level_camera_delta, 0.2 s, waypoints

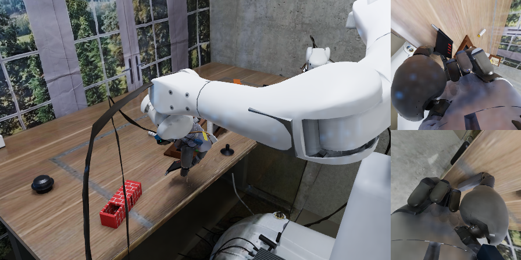R 513 534 1378, 0 100 2, -68 1 -73, 74, tips -79 -119 230, -81 -209 230, -38 -144 129, -10 -143 128, 2 -156 117. L -28 487 672, -44 89 15, 33 1 94, 20, tips -61 149 220, -61 179 222, -30 148 125, -9 148 127, 6 160 114. Camera 550, 0 48 88, 100 0 0

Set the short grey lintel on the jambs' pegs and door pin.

R502498500500500499485t500500500m500500500 L500500500501500501486i500500500
